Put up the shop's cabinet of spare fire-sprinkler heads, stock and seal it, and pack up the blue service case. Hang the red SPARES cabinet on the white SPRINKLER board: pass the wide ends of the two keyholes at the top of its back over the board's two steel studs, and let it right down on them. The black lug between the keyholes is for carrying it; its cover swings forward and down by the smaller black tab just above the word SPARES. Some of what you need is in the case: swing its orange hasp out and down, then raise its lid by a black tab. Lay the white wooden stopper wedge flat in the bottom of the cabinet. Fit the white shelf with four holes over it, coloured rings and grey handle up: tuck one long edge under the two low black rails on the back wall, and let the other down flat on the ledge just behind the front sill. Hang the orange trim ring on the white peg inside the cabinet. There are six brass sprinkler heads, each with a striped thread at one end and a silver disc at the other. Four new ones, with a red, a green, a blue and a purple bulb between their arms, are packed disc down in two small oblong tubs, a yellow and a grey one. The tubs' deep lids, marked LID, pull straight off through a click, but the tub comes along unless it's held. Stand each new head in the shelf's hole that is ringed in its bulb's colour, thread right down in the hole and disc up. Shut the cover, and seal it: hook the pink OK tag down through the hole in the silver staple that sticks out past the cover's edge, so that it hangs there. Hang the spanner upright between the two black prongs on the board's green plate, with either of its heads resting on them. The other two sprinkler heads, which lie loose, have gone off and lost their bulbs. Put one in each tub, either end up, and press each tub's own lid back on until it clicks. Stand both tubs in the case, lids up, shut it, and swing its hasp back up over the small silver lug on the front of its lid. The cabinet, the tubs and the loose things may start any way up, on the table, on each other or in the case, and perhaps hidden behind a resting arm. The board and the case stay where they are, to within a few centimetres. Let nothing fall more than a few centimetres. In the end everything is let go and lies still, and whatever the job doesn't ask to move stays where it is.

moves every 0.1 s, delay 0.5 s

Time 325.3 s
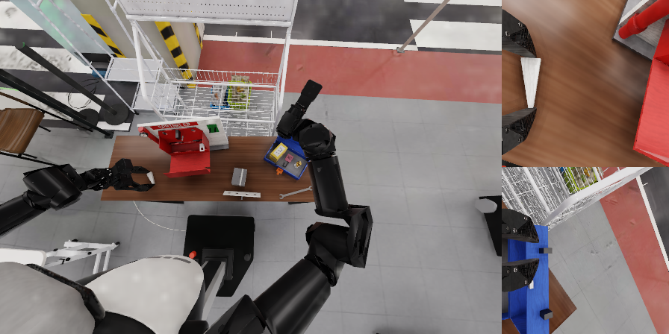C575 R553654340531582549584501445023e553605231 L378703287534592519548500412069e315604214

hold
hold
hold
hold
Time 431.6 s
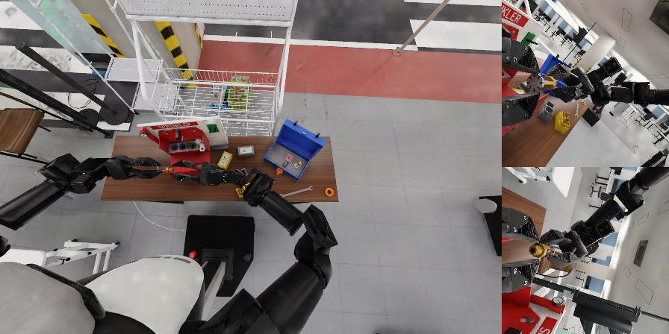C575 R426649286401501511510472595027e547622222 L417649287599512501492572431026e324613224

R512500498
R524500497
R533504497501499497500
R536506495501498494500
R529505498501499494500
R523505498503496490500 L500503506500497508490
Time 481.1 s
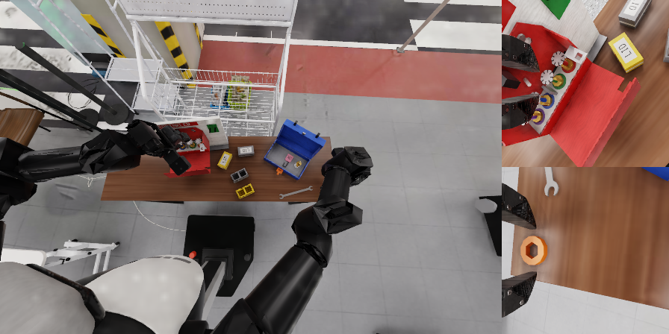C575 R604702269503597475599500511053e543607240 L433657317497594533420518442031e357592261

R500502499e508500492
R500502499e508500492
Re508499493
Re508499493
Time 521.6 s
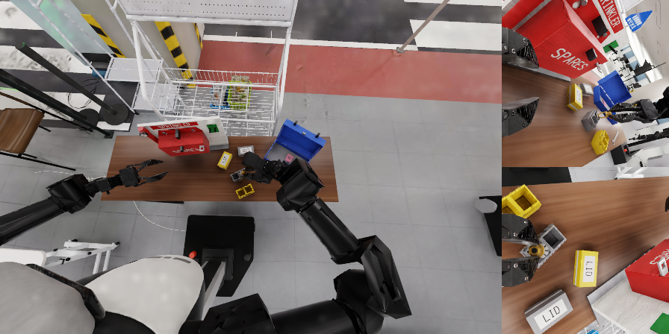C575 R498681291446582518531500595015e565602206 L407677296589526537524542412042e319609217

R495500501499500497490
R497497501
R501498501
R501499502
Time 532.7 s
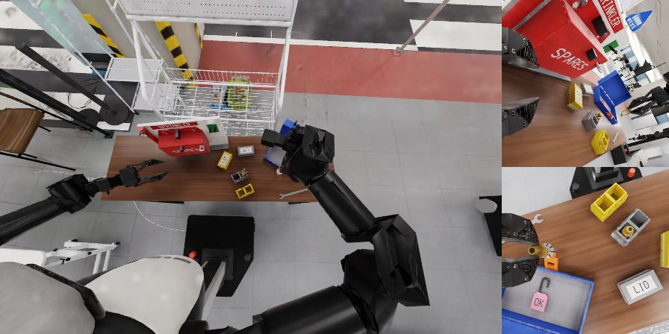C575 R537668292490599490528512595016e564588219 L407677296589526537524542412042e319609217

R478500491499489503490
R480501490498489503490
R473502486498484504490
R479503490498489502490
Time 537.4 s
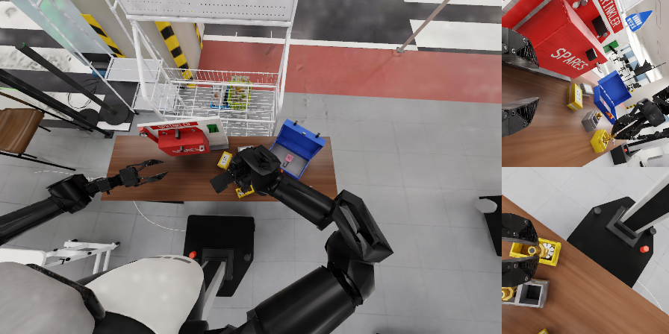C575 R494683271490596475441514579016e558594229 L407677296589526537524542412042e319609217

R496512491506499498490
R499514493
R500508499
R500503499
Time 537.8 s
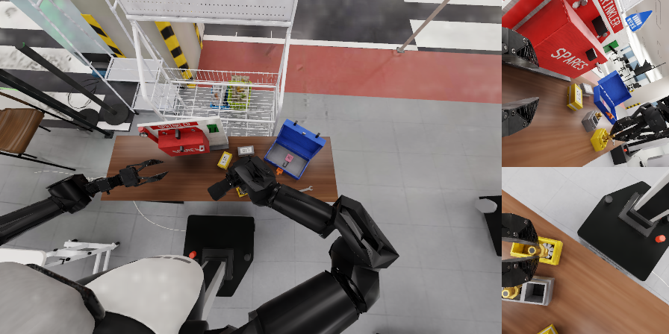C575 R494685271496600493443504582016e560594226 L407677296589526537524542412042e319609217

R499500500499500500514
R499500500499500500512
R500500500500500500510
hold
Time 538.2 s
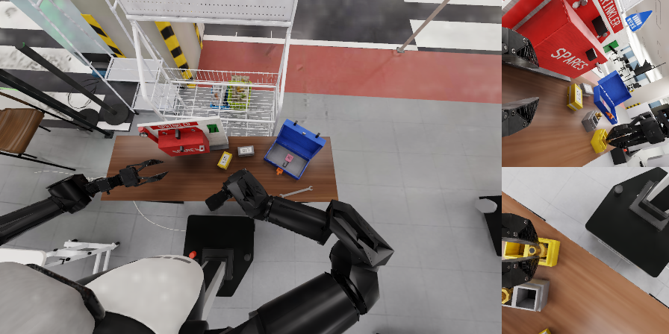C575 R493690268498600498442501582016e560596224 L407677296589526537524542412042e319609217

hold
hold
hold
hold
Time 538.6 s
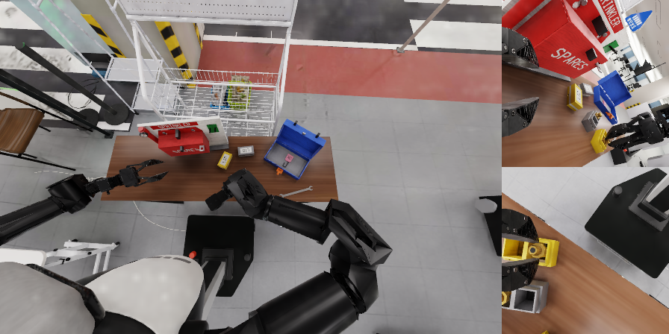C575 R493690268498600497442501582024e560596225 L407677296589526537524542412042e319609217

R500488500
R500476500
R500470503
R500471502
R500483502
R499494502
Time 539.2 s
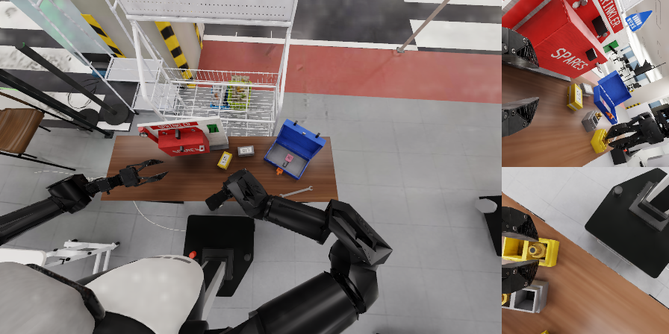C575 R493688268498600497442502582026e560595224 L407677296589526537524542412042e319609217

hold
hold
R512502508502498498528
R525504517505495496528
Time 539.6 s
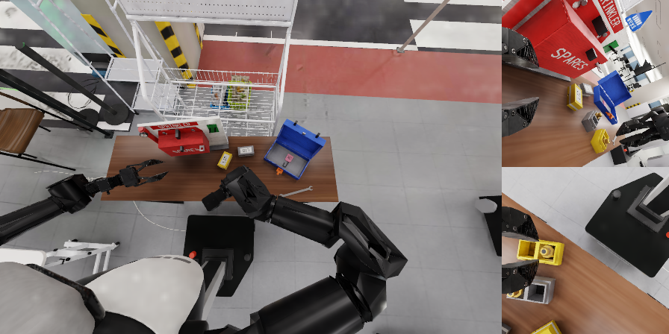C575 R493679268498600497442501582026e562592223 L407677296589526537524542412042e319609217

R532506520506495494520
R522504513503498496508
R521504513503497497500
R526505519505495495500
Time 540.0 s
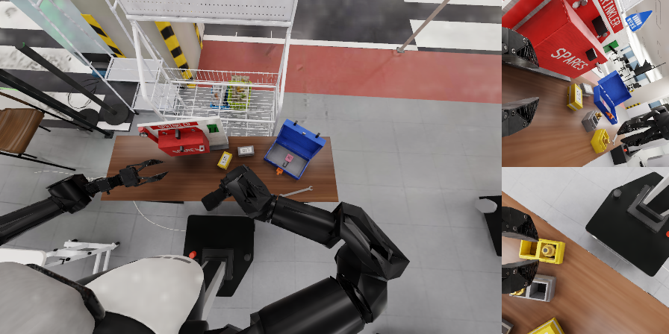C575 R494678270499600499441500581033e562591223 L407677296589526537524542412042e319609217

R532506521506496494500
R521504513504497497500
R522504513503498496500
R526505518505496495500
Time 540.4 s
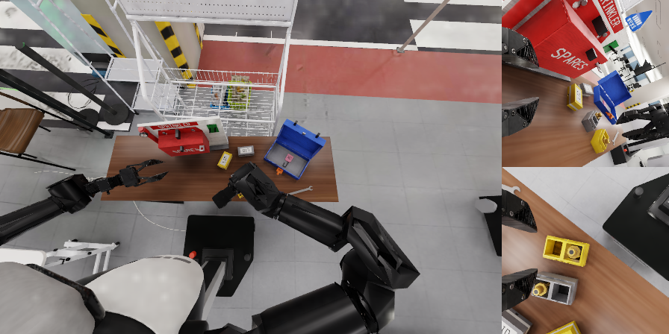C575 R504680277505600506436499576053e564590220 L407677296589526537524542412042e319609217

R530506520505495495500
R522505512503497496500
R522504514504498496500
R526505518505496495500
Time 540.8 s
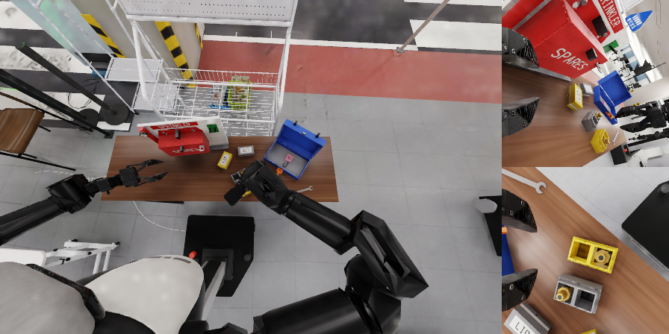C575 R515682284511599513431498573053e565589217 L407677296589526537524542412042e319609217

R532506519505495495500
R522504513503497497500
R523504513504498496500
R526505518505495495500
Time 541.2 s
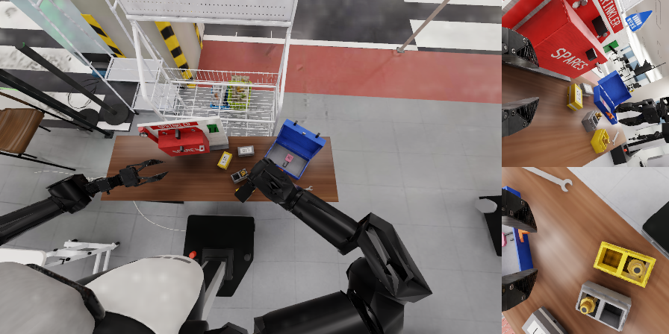C575 R524683291516596521427497568053e566588216 L407677296589526537524542412042e319609217

R529507517504495495500
R522504512504497496500
R518503510503498497500
R517504510502498497500
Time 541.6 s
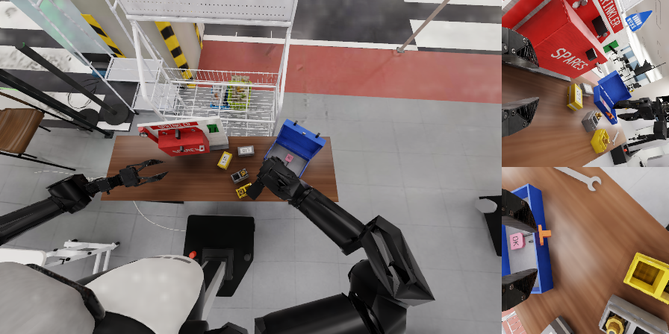C575 R535685299520593529423497564053e566588215 L407677296589526537524542412042e319609217

R516504509502498497500
R510504507502498498500
R509503505502498498500
R507503504
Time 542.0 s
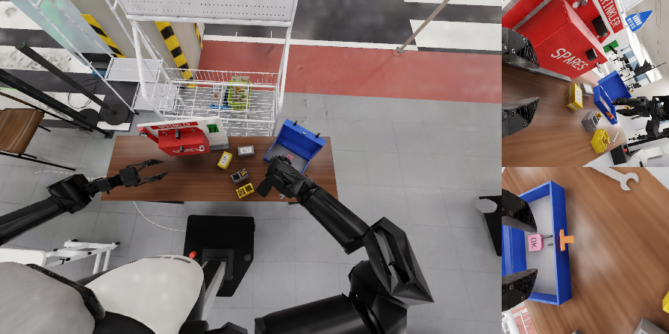C575 R544686305524590536419498559053e566588215 L407677296589526537524542412042e319609217

R506504503500499499500
R506503503501499499500
R504503503501498499500
R506504502
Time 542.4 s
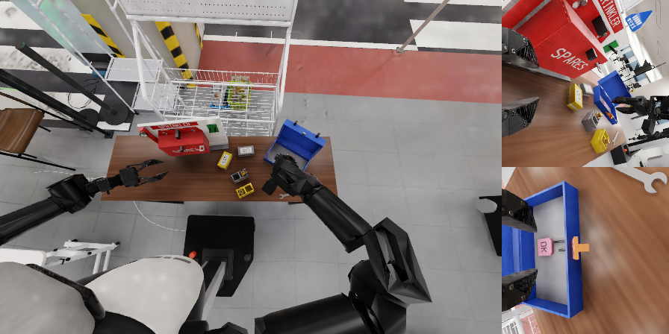C575 R549687308526588539418499557053e566588215 L407677296589526537524542412042e319609217

R504503501
R501502500
R499502500
hold
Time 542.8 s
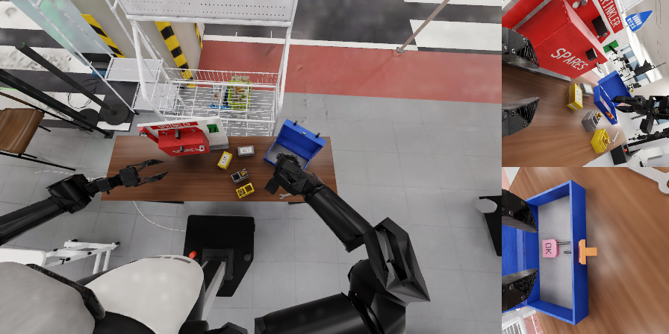C575 R552687310527587541417499556053e566588215 L407677296589526537524542412042e319609217

R499501500
R498501499
hold
hold
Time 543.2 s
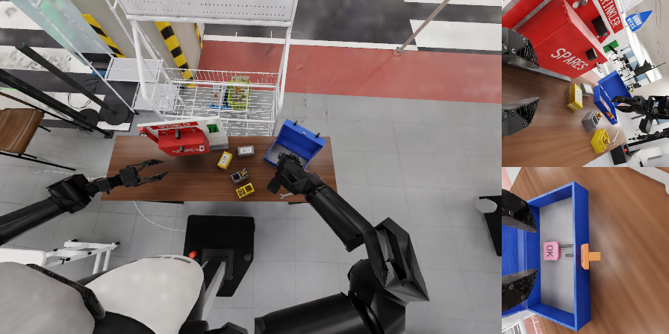C575 R553688310527587541417500555053e566589216 L407677296589526537524542412042e319609217

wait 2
R503510505501499499500
R505518509
R506520506
R505511504
R504509503
R504510504
R504510503
R504508503
R503506502
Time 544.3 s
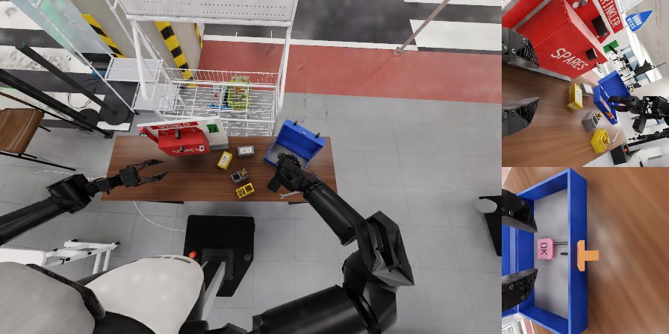C575 R555694314527586542416500554053e564591219 L407677296589526537524542412042e319609217

R503506502
R503506502
R503507502
R502504501500500499460
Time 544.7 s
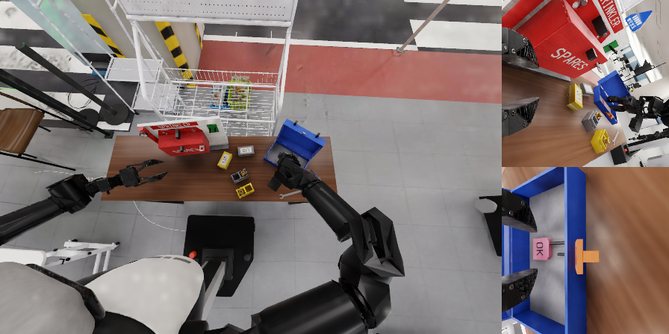C575 R556697315527586542416500554053e563592221 L407677296589526537524542412042e319610217

R501502500500500499460
R501501499500500500460
R500501498500500500468
R500501498500500500468
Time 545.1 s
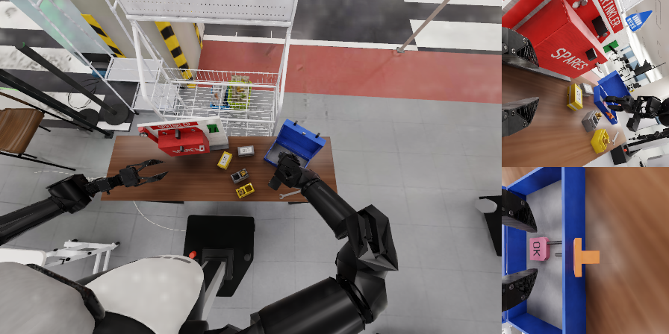C575 R556700316527586542416500554053e562593222 L407677296589526537524542412042e319610217

R501502498500500500468
R501501498
R501501498
R501501498
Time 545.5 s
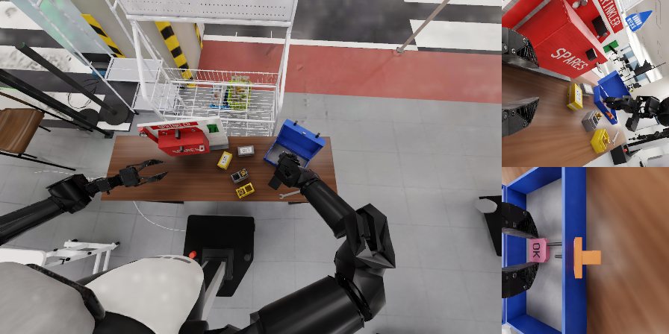C575 R557700317528586543416500554033e562593222 L407677296589526537524542412042e319610217

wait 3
R500482499
R500463499499501501490
R488457507503506506490
R477464509506510511490
R471480503505511513490
R472487503504512513490
R470492501504512513490
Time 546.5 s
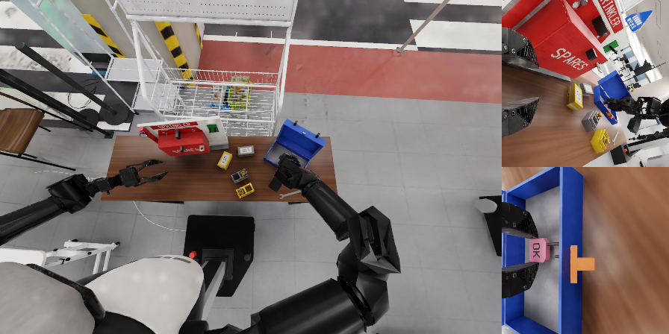C575 R557695314528587540416502555033e563592220 L407677296589526537524542412042e319610217

R471492502505512513490
R471493501504512513490
R471493501504512513490
R470492502504512513490
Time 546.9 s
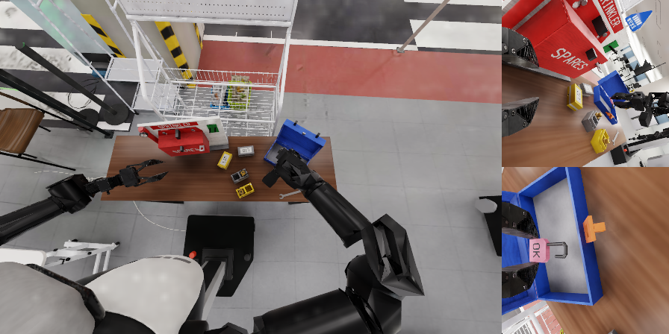C575 R548687315520589541426486566033e565589217 L407677296589526537524542412042e319610217

R469493501504512514490
R469492502505512514490
R469493501504512513490
R468493501504512513490
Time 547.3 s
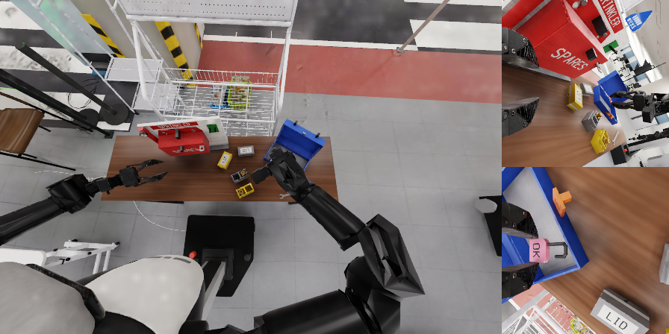C575 R536685314510590543447468579033e565590216 L407677296589526537524542412042e319610217

R468492501505511513490
R469492501505511513490
R469492501504512514490
R469492501504512514490
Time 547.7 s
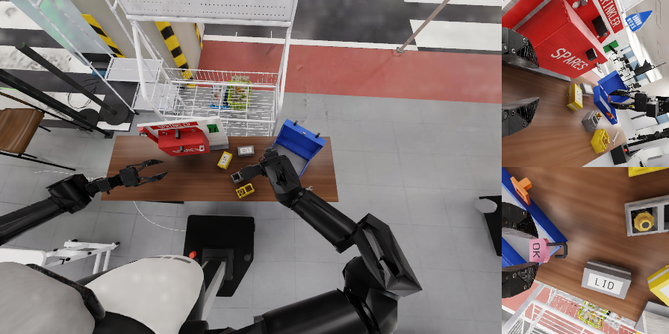C575 R526684313502589545468458585033e565592216 L407677296589526537524542412042e319610217

R470492502504512513490
R469492501504512513490
R469491501504512514490
R470492501504512514490
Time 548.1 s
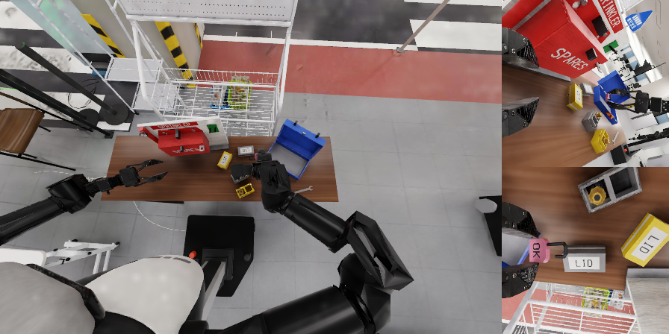C575 R513682312493586551497449586033e564595217 L407677296589526537524542412042e319610217

R471492501505512513490
R470493500504512513490
R470493500503512514490
R471493501504513514490
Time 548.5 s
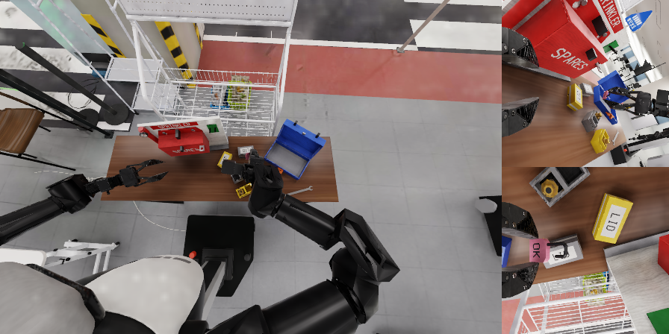C575 R501681311487581557523447581033e561601219 L407677296589526537524542412042e319610217

R472493500504513514490e482536491
R471494499503512514490
R472495499503513514490
R472494499504513514490
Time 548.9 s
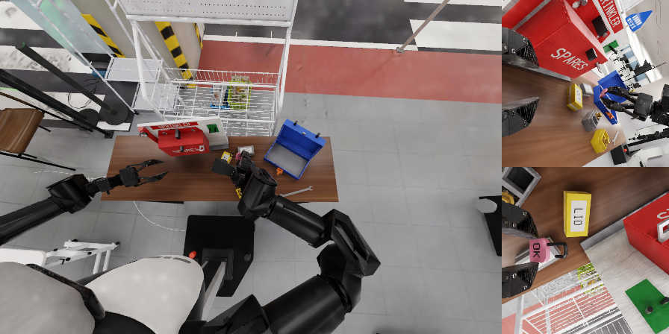C575 R489679310483575564548450572033e557611218 L407677296589526537524542412042e319610217

R472495499504513514490
R472495499503513514490
R472495499503512515490
R473494499503513515490
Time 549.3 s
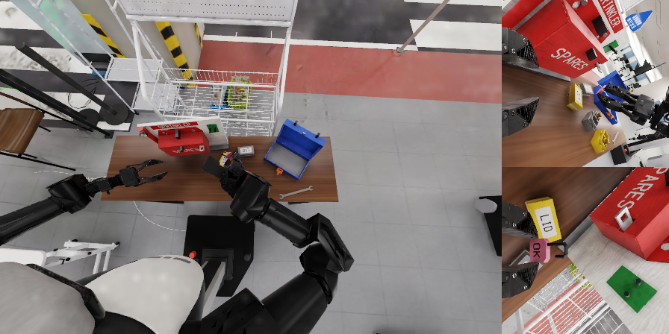C575 R478677310482568571570458558033e549624214 L407677296589526537524542412042e319610217

R474495499503513514490
R474495499503512513490
R479497499502510510490
R482498499502508508490
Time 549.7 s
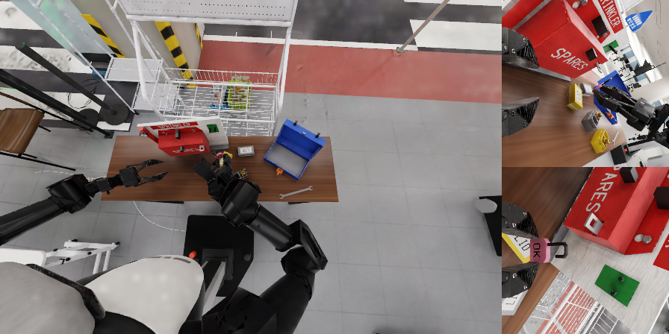C575 R466675309482560578586471542033e538637208 L407677296589526537524542412042e319610217

R491498501501504505490
R492498500501503504490
R493496502502505504490
R491497500501504505490
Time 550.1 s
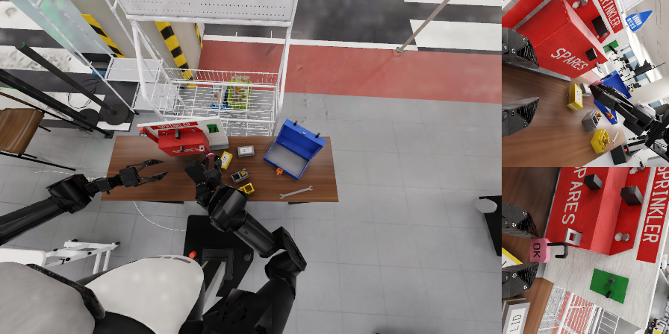C575 R456674308486555583596486525033e528645202 L407677296589526537524542412042e319610217

R493497501501504504490
R494497502501504503490
R492497501501503504490
R494497502501504504490
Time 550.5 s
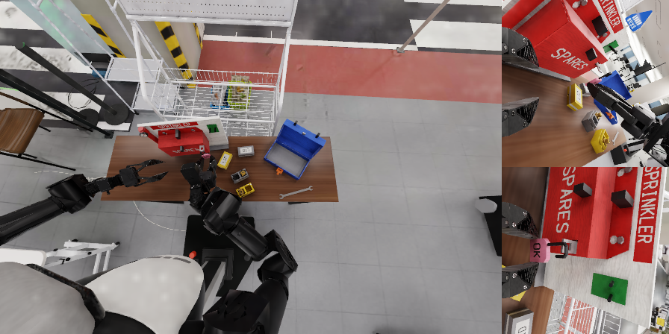C575 R452673307488552585598492518033e522648200 L407677296589526537524542412042e319610217

R497498502501502502490
R499498502e503499504
R501498503e504498505
R502497504
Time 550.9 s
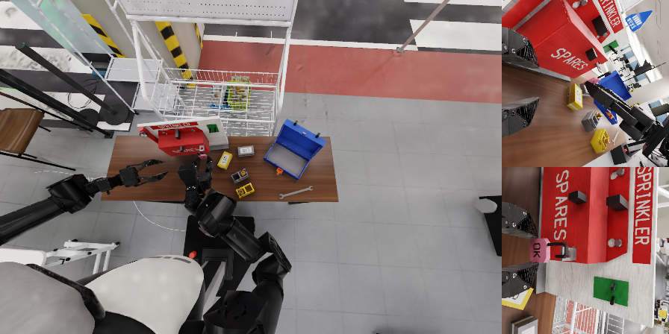C575 R449673307489551586599498514033e518650198 L407677296589526537524542412042e319610217

R502496503
R502496503
R501497503
R501498502
